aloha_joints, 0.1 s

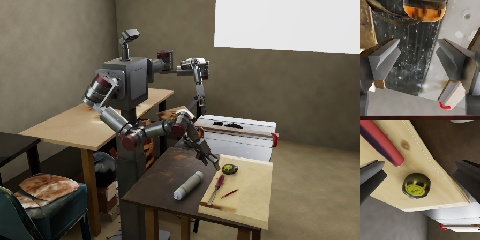R joints 145 -77 -71 -58 18 94 120, 588 -269 88, 35 34 -87, -83 55 -11, 81. L joints 2 50 -14 -120 -78 90 75, 386 261 194, 26 -14 -96, -15 97 -18, 49. Camera 942 -1736 901, -32 88 -34, 94 34 0
[0.042, 0.879, -0.239, -2.093, -1.366, 1.575, 1.302, 0.59, 2.528, -1.339, -1.235, -1.009, 0.320, 1.642, 2.100, 0.98]

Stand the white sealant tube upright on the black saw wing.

[0.042, 0.879, -0.239, -2.093, -1.366, 1.575, 1.302, 0.60, 2.523, -1.224, -1.222, -1.018, 0.382, 1.812, 1.947, 1.00]
